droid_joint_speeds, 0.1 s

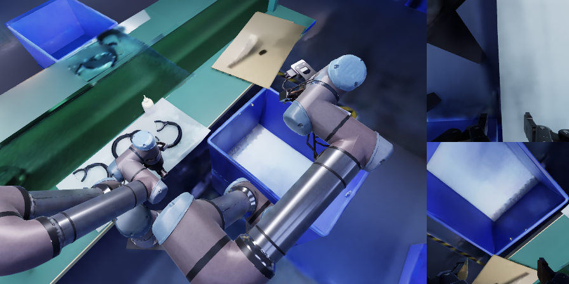R joints 45 -126 110 -95 -70 -41, 381 -311 426, 48 2 -88, -1 100 1, 88. L joints 53 -116 156 -130 -90 9, 248 228 41, 0 0 -100, 71 71 0, 49. Camera -152 -41 1056, 49 2 -87, 3 -100 -1

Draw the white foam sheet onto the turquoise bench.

[0.00, 0.00, 0.00, 0.00, 0.00, 0.00, 0.00, -0.09, -0.27, -0.44, 0.71, 0.00, -0.09, 0.38]
